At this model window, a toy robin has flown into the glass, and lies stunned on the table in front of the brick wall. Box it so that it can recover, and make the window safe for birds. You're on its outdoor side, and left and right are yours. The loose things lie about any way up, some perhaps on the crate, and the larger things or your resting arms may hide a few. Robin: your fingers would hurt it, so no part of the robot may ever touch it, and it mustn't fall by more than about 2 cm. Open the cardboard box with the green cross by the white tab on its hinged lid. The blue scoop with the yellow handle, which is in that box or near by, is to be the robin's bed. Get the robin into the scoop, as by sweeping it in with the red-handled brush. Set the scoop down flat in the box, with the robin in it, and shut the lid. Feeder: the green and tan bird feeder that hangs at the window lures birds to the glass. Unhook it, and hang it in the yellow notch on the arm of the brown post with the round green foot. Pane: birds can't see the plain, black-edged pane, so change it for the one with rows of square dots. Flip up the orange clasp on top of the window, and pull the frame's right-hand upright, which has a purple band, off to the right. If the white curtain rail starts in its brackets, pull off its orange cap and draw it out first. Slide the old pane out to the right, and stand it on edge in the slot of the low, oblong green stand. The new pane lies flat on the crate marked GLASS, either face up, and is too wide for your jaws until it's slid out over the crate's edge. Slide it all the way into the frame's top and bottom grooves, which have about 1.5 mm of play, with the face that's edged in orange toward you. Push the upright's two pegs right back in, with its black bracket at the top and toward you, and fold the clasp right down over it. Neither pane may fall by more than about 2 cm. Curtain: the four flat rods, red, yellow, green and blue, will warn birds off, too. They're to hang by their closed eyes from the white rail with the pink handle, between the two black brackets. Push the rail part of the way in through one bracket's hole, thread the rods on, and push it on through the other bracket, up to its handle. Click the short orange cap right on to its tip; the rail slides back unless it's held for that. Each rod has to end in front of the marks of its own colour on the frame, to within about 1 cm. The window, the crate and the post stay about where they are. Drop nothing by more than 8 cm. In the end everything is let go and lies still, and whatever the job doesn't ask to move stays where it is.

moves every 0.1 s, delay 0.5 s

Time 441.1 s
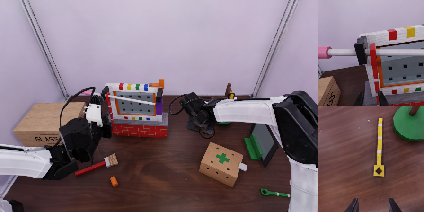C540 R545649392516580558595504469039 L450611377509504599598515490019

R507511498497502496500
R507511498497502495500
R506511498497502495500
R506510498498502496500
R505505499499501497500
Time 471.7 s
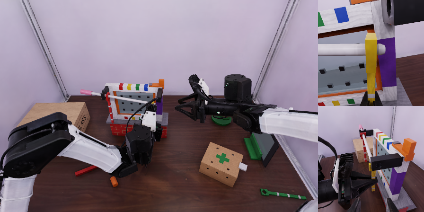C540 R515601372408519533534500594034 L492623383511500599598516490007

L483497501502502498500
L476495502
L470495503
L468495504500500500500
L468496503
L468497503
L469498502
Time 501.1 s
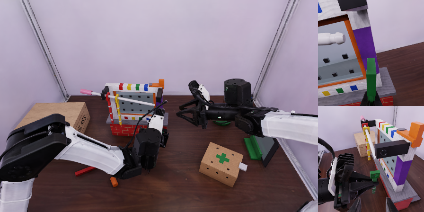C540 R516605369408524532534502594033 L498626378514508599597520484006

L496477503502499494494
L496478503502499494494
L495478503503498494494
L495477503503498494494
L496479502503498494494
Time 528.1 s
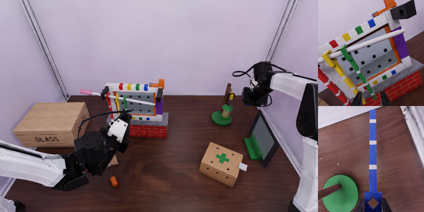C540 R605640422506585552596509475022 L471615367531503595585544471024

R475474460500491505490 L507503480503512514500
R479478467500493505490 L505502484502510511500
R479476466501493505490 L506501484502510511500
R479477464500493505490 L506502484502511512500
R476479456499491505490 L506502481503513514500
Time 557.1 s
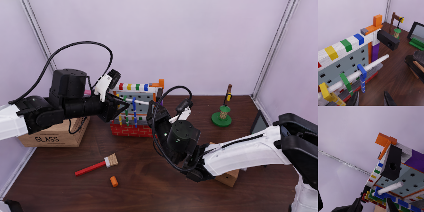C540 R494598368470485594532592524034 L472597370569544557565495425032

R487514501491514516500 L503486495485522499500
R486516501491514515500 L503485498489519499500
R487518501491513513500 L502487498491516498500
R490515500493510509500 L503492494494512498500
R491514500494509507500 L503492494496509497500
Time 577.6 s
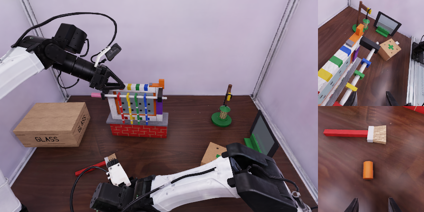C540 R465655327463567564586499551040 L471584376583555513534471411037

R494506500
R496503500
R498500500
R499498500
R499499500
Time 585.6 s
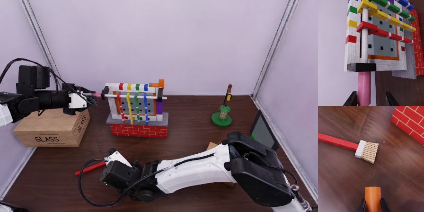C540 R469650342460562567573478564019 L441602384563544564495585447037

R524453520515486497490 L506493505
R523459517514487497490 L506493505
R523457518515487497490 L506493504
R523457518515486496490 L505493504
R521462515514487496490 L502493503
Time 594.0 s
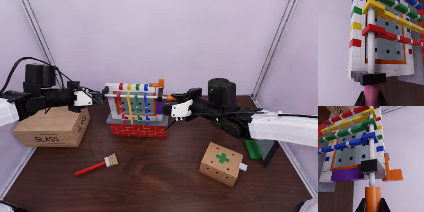C540 R511599380430519569503405530019 L444601387562542566496586449017

R497502496
R497501497
R497501497
R497501497
R498501497
R498501497
R498502497
R498502497
R498501497
R498501497
R498501498
R498501498
R498501498
R499501498
R499501498
R499501498
R499501498
R499501498
R499501498
R499501498
R499501498
R495501497499498500490 L505499497501503499490
R492500495499497500490 L509498494500506498490
R489499494499496500490 L511497493500507498490
R486499493500495501490 L512497492501507497490
R484498492500494501490 L514496491500508497490
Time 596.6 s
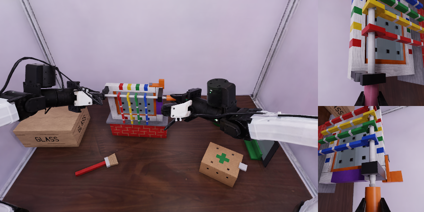C540 R511599380430519569503404529019 L444601387562542566496586449016

R482497491500493501490 L516496490500509496490
R481496488499493501490 L517495489500510496490
R479496487499492501490 L519495488500511496490
R478496486499492500490 L521495487500512495490
R477496485499491500490 L523494486500513495490
R479496485498491500490 L524494485500514494490
R480496485498491500490 L526493484500515494490
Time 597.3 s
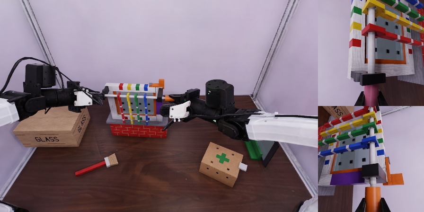C540 R509600380429518568503404528019 L444601387562542566496586449016

R480496485498491500490 L527493484501515494490
R482496485498491500490 L528493484501515494490
R483496485498491500490 L529493484501515494490
R484496484498491500490 L530493484501515494490
R484496484498491500490 L530493484501515494490
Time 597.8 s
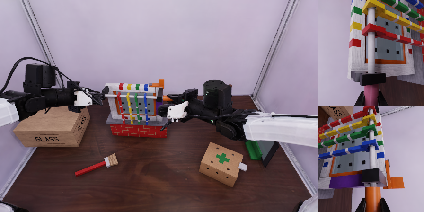C540 R507600380429517568504404528019 L444601387562542566496586449016

R484496485498491500490 L529493484501515494490
R483496485498491500490 L529493484501515494490
R484496485498491500490 L529493484501515494490
R484496485498491500490 L529493484501515494490
R484496484498491500490 L529493484501515494490
R484496484498491500490 L529493484501515494490
R484496484498491500490 L529493484501515494490
R493500493497496499490 L517499490499509497490
R503503502497501497490 L504504496498503500490
R503503503497501497490 L502502497499501500490
R504503504497502497490 L500501498500500500490
R503501504497501498490 L501500499
R502499504498501499490
R502499504
R502499504
R502499504
R502499504
R502499504498501499518 L501500499500501500520
R502499504498501499518 L501500499500501500520
R502499504498501499517 L501500499500501500519
R508499511498505498500 L494499503
R512499515499508498500 L490499505502496501500
R511500514499507499500 L491499505502496501500
R511502512499507499500 L493499504502497501500
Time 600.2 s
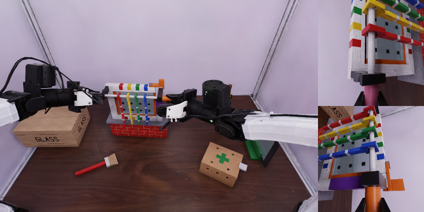C540 R505600378426517565503404528035 L446601386565542564495586449035

R518506503498506498500 L493500503501497502500
R523507492498504498500 L494501502500497502500
R525502483499503499500 L496501501
R528497478 L497501500
R522492482 L496499489499503501500
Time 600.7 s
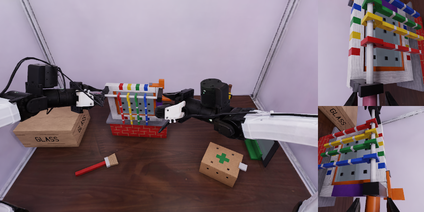C540 R505599378426519565501405530036 L447601386566541563495586449036

R516494487501501501500 L494498481498505501500
R511502492 L495498477498506501500
R508510494 L495495478498506500500
R506511495 L496496481498505500500
R506509495 L495498485498503500500
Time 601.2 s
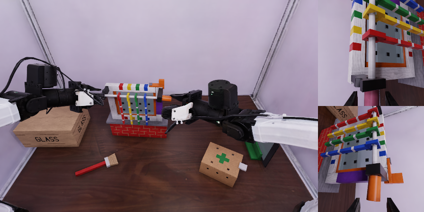C540 R512597375429519568502404530036 L445601387563542565495586449036

R506508495 L496499487498503500500
R506508495 L498499488498503499500
R504505496 L497499490498502499500
R502501498 L497499491
L497497492498501499500
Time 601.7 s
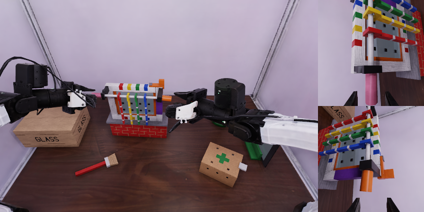C540 R513596374429519568503404529036 L441598383563542565494587450036

L498498493
L501498493
R500498500 L503499494
R499497500 L504499494
R500497500 L504498494
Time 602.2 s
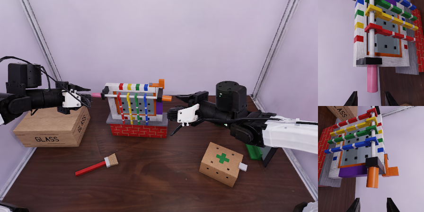C540 R515598373430520568502405530036 L438597381562542566495587450036

R499497500 L504498494
R499497500 L504498495
R499498500 L503498496
R499498501 L502498498
R500498500 L502497499
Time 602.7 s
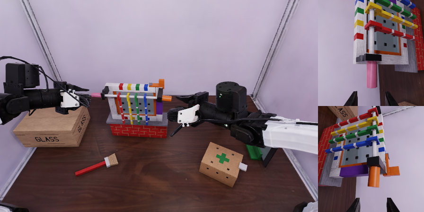C540 R515598373430521568501405530036 L437597381562542566495586450036

L501497500
L500497501
L500497501
L500497501
L500497501
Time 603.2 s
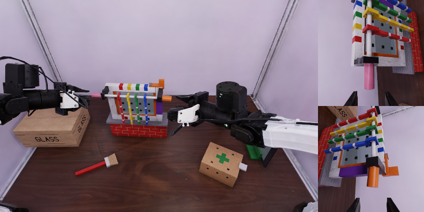C540 R515598373430520568502405530036 L438597379564543564495585448036

L500497501
L500498501
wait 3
R507506500493504503500 L496503500496493497500
R515511500486509505500 L492507499490487494500
R524515497481513507500 L490510495486483492500
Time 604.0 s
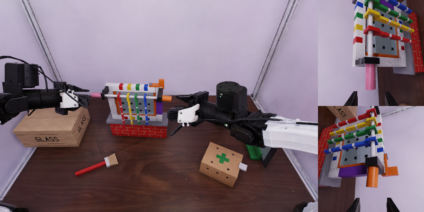C540 R515598373430520568502405530036 L438597379564542564495586449036

R530518495478515507500 L490514490484482490500
R533522493477516507500 L490519487482482490500
R534525492476516506500 L488523486481482490500
R534527492476516505500 L487525487480481490500
R533528492476515504500 L487527488480482491500
R525526494481512502500 L490525490483486493500
R523524494483511501500 L491523491485487494500
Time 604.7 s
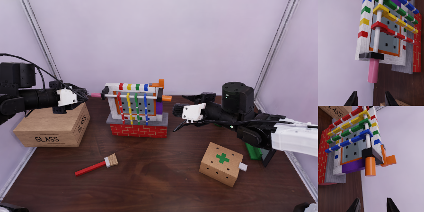C540 R522597371435522573517411542036 L435595378558542569510581442036

R520523495485509500500 L492522492487489495500
R520521495486509500500 L492521492488490496500
R516519496488507499500 L493519494490492497500
R514517496490506499500 L494518495491493498500
R512516497491505498500 L495518495492494498500
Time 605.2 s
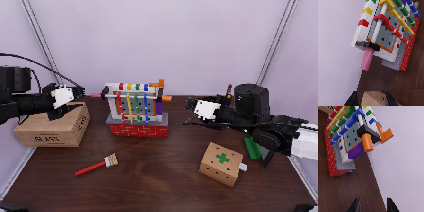C540 R531599368443530577532422554036 L432597374552547572527571434036

R513514497492504498500 L495517495493494498500
R512513498493504498500 L495516495493495498500
R510511498495503498500 L495515496494496499500
R508509498496502497500 L496515497494496499500
R506511499496502496500 L497514498495497500500
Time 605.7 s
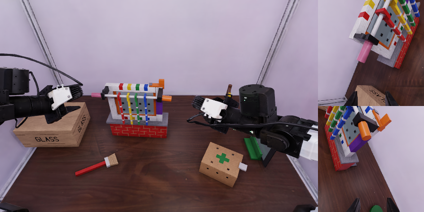C540 R536600366448535578540429558036 L430598372548550572535564432036

R505512499496502496500 L497514498495497500500
R503513500496501496500 L497514499495497500500
R503512500496501496500 L497514499496497500500
R502512500496501496500 L497513500496497500500
R502512500496501496500 L497512500497498500500
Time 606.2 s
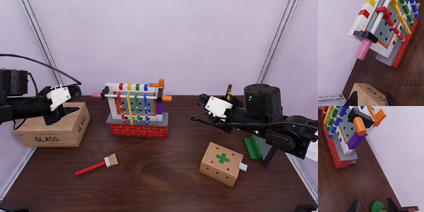C540 R540599365450535579544432558036 L430598371548551572538562431036

R502510500497501497500 L498507500
R501508500498500498500 L499504501
R500505501
R499504501
R499503501
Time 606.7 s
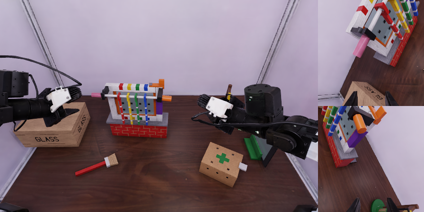C540 R540600365451537579544432559036 L429601370547553571540560430036

hold
hold
hold
hold
hold
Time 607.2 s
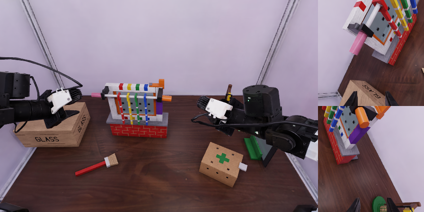C540 R541602365452540578543432560036 L429602370546553571540559430036

hold
hold
hold
hold
hold
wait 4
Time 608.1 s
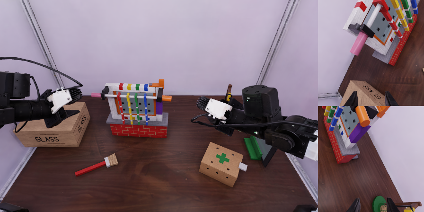C540 R541602366452540578543433560036 L429602370546553571540559430036

done
